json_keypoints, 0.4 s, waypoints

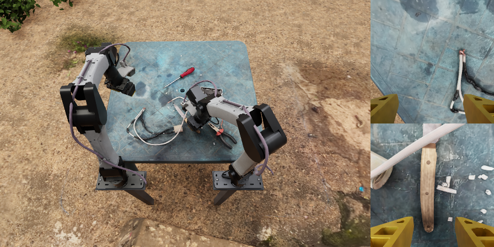R 254 -79 56, 20 17 -97, 68 -74 1, 37. L 383 256 135, 9 -10 -99, -42 -91 5, 60. Camera -192 -46 885, 47 2 -88, 0 -100 -2
{"right": {"points": [230.7, -99.8, 172.1, 235.1, -58.2, 56.1, 273.5, -100.1, 56.4]}, "left": {"points": [372.6, 267.8, 253.9, 366.3, 219.9, 137.0, 399.5, 292.6, 132.8]}}

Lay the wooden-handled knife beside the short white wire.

{"right": {"points": [228.3, -99.2, 168.4, 231.7, -58.3, 52.1, 270.4, -99.4, 52.5]}, "left": {"points": [362.3, 276.7, 276.2, 364.8, 232.6, 157.6, 395.1, 307.1, 157.7]}}
